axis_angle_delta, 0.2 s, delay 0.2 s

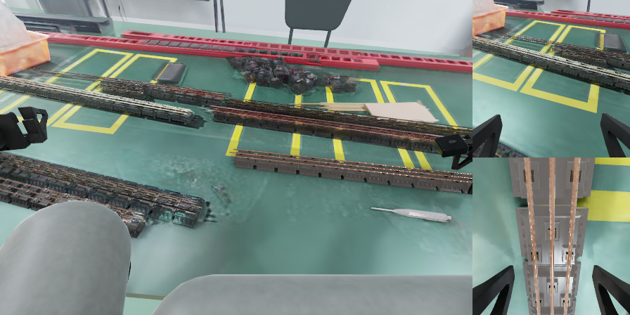R 409 -474 24, 0 0 -100, 99 -15 0, 71. L 455 501 159, 95 17 -26, 18 -98 -1, 89. Base. Camera 65 59 442, 70 0 -72, 0 -100 0

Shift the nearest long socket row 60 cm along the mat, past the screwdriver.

right position: 0.0 0.0 -0.1; rotation: 0.41 -0.24 0.88 0.3; gripper: 3.1
left position: 0.0 0.0 0.0; rotation: 0.76 -0.59 0.28 0.1
